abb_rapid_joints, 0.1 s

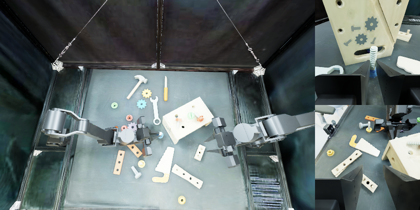R joints 34 47 43 -41 0 0, -53 -210 185, -15 69 -70, 98 21 0, 33. L joints -20 117 39 58 -14 -5, 21 -11 44, 20 -92 -33, -98 -21 0, 8. Camera -158 2 889, 37 -1 -93, 0 -100 1
T_ROB_R: MoveAbsJ [34.2,46.8,43.3,-41.3,-0.1,0.1], vmax, fine, tool0;
T_ROB_R: g_MoveTo 33.0;
T_ROB_L: MoveAbsJ [-19.7,117.2,39.3,58.0,-14.3,-4.7], vmax, fine, tool0;
T_ROB_L: g_MoveTo 8.3;

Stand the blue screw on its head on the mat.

T_ROB_R: g_MoveTo 33.6;
T_ROB_L: MoveAbsJ [-19.8,118.2,39.1,59.0,-14.3,-4.6], vmax, fine, tool0;
T_ROB_L: g_MoveTo 4.5;
